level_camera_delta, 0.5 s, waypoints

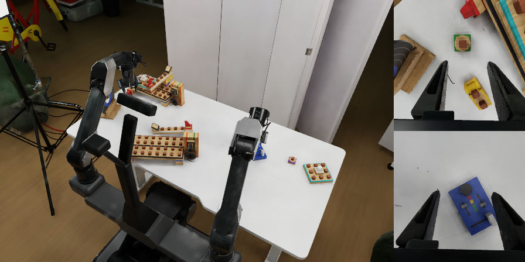R 253 962 961, 19 76 62, 95 1 -31, 67. L -351 955 1299, -12 94 31, 91 -2 41, 54. Camera 1042, 0 69 72, 100 0 0

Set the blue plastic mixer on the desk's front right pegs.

R500502500499500501501 L490508512500494501500
